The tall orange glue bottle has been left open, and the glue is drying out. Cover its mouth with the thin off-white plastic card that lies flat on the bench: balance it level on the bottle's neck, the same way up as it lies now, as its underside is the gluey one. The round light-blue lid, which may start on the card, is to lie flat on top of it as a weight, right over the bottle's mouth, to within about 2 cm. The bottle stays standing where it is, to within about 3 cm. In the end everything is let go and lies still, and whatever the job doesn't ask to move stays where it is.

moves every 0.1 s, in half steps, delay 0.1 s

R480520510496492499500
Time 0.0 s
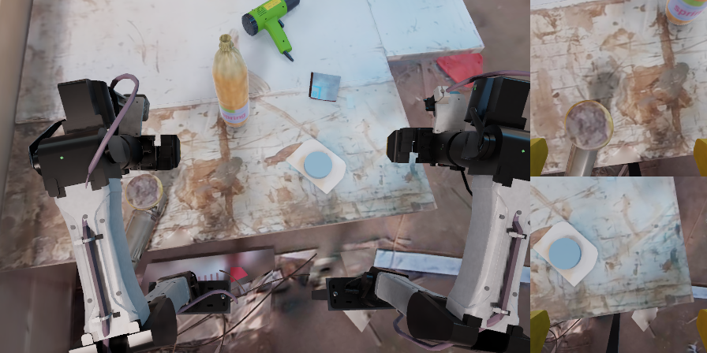C569 R580644327501588548600497502094 L444644322497590544600501503094

R460540521491482495500
R434568536485470493500
R420584548482464490500
R410596551478460489500
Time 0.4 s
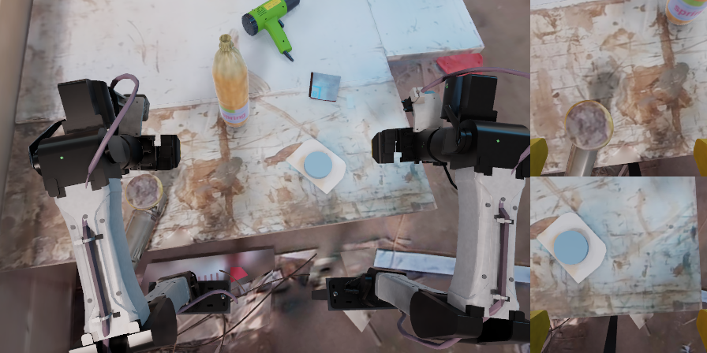C569 R571653332497591541598496517094 L444644322497590544600501503094

R408598551479456487500
R408598551479456487500
R407598550480454485500
R406600552479452487500
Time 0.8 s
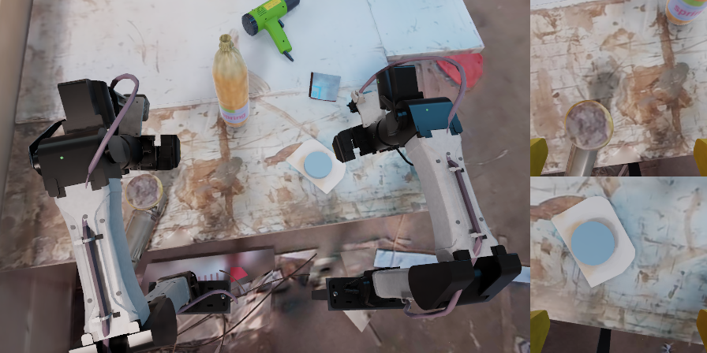C569 R555670341494596526591494541094 L444644322497590544600501503094

R405596554481452488500
R405582560487452489500
R404568564492452493500
R419552556495458494500
